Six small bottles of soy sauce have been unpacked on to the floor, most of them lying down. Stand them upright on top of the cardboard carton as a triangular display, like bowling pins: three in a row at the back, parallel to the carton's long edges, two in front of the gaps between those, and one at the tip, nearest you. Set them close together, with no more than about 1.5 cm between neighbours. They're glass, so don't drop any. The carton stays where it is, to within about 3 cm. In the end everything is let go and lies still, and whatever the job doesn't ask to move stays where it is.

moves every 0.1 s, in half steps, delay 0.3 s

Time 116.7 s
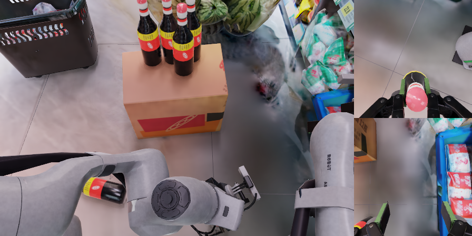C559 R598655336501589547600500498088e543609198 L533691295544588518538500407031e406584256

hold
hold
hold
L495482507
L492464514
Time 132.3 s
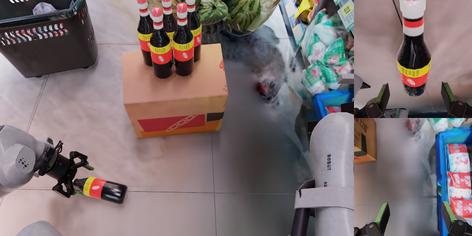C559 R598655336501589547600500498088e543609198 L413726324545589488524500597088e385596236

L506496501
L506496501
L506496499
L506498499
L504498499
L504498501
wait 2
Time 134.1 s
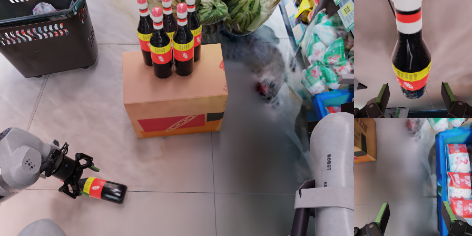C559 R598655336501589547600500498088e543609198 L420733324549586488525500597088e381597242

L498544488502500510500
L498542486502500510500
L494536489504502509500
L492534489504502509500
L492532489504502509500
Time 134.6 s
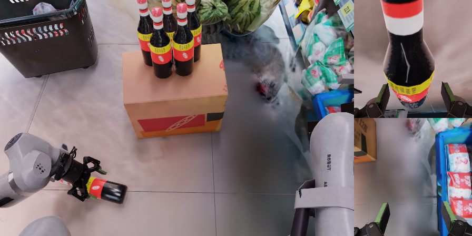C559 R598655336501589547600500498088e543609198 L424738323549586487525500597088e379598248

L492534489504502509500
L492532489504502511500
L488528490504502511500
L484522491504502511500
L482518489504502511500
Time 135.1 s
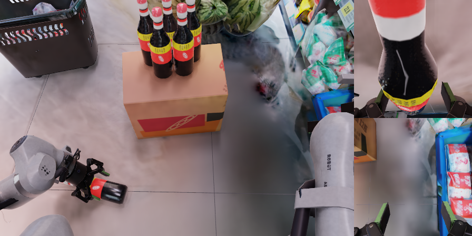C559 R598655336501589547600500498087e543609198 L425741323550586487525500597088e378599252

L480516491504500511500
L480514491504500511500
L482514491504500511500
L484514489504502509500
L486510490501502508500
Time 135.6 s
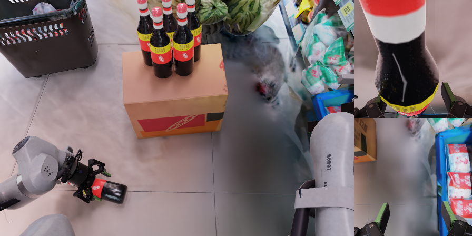C559 R598655336501589547600500498088e543609198 L425742323549586488524500597088e379598254

L491506494
L496502499
hold
L503498506
L505498505
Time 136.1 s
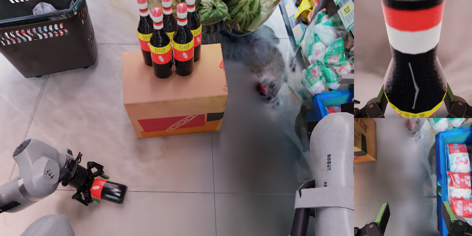C559 R598655336501589547600500498088e543609198 L423744321544589488525501597088e381596255

L505498505
L505496505
L505496505
L505496505
L505496505
L505496505
L505496505502500498460
L505496505502500498460
L505498505502500498460
L503498504502500498460
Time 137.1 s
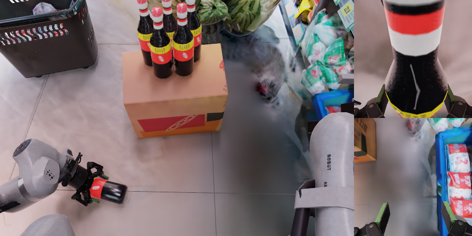C559 R598655336501589547600500498088e543609198 L423744321544589488526501597079e382596255

L502498502500500498460
L500498502500498498460
L500498502500498498460
hold
hold
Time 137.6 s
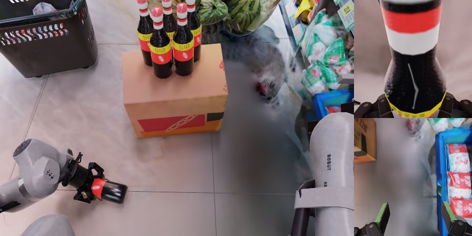C559 R598655336501589547600500498088e543609198 L423744321545589488526500597066e381596254

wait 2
L503488504
L505476507500502500490
L515452516500506502490
L524430520499510506490
L534408530502518514490
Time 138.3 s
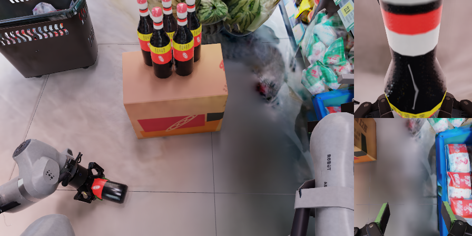C559 R598655336501589547600500498088e543609198 L424743322545588489526499597066e382596252

L541396537504526520490
L550388542509534529490
L554384543512540534490
L560384542517542540490
L562384542519544539490
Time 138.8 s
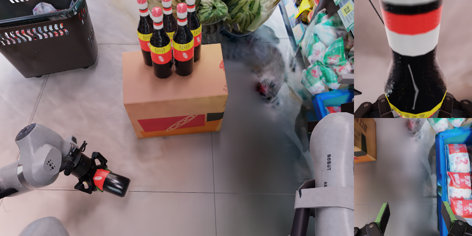C559 R598655336501589547600500498088e543609198 L430726329534593487540498592066e386593246

L566384541521544539490
L568384541523544539490
L573382544527544540490
L580380547529544539490
L588378551531544537490e537480512
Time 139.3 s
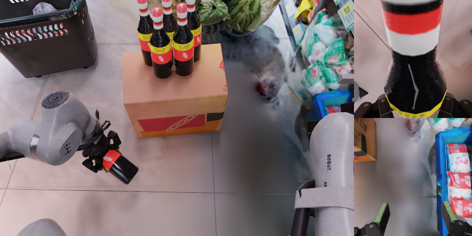C559 R598655336501589547600500498087e543609198 L440706339510599496561497579066e391591241

L595378554531544537490e544478517
L600378557533544537490
L602382561535544538490
L607386566539542538490
L614390571539542538490
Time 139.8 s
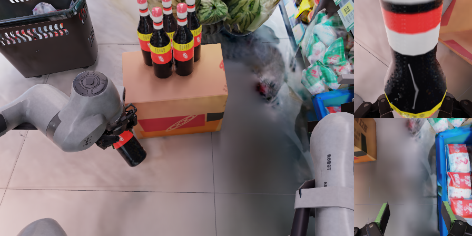C559 R598655336501589546600500498088e543609198 L454680351489597523580495559066e395590239

L617398576541540535490
L624406581543538535490
L627418587544538533490
L634430590548538530490
L633448594547538526490e600468545
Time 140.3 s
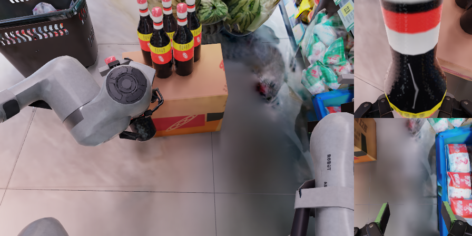C559 R598655336501589546600500498087e543609198 L468655364481582554592495540066e401587240

L629462599549538526490e604470548
L618488603543534523490
L607510609536528520490
L591536599521522517490
L581552591513516514490
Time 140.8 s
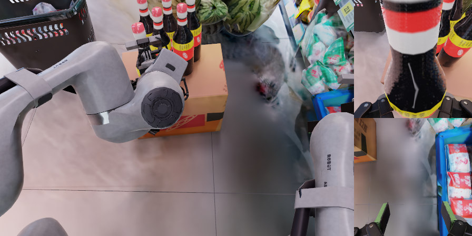C559 R598655336501589547600500498088e543609198 L483640380485555582598495521066e411584245

L570560575504514511490
L564560562500512510490
L556552541498512511490
L551542525496510509490
L547536514496510509490
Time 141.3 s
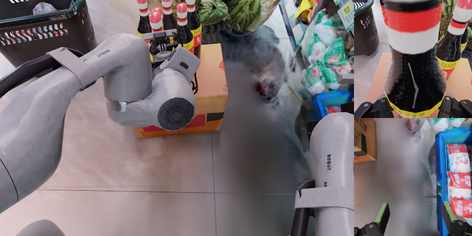C559 R598655336501589546600500498088e543609198 L488643393487547588598496517066e420582252

L546532508497510507490
L546534506495510507490
L546536506495510507490
L541534505496510509490
L534528506497508509490
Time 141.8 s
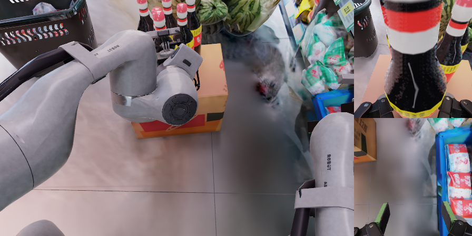C559 R598655336501589546600500498088e543609198 L489643395487546588599496516066e424581255

L523518504499506506490
L511506502
L500496500
L491490497
L491490496
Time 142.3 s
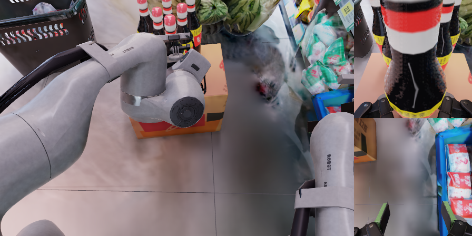C559 R598655336501589546600500498088e543609198 L496649396490548587599500512066e427581258

L489494494
L489496494
L490496492
L492498491
L494500491
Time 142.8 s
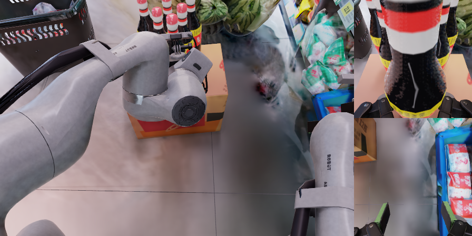C559 R598655336501589546600500498088e543609198 L496648397490547588599500512066e428581258

L494504491
L496506491
L497506494
L499504496
hold
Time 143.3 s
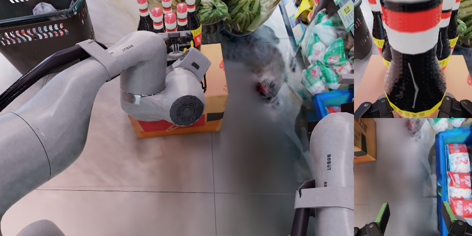C559 R598655336501589546600500498088e543609198 L495647396490547588599500512066e427581258

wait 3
L502510510
L502520520498498500490
L504520520
L504530524
L509534527
L509536529
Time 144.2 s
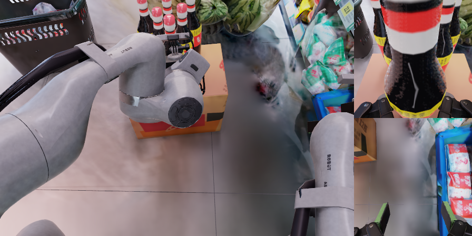C559 R598655336501589546600500498088e543609198 L494648396489547587599500512066e427581258

L511534528
L512532530499498496490
L512526530
L512524530
L512524530
